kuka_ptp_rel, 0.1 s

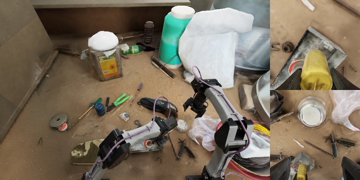R joints 2 110 107 -91 -5 48, 340 -282 201, -8 8 -99, -71 -70 0, 65. L joints -61 124 101 -61 -1 -9, 223 -76 91, 8 -9 -99, -79 -62 -1, 35. Camera -61 72 916, 64 -2 -77, -3 -100 -1

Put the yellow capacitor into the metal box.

R: GRIP(64.5)
L: PTP_REL {A1 0.00, A2 0.14, A3 -0.68, A4 0.79, A5 0.00, A6 -0.01}
L: GRIP(29.2)
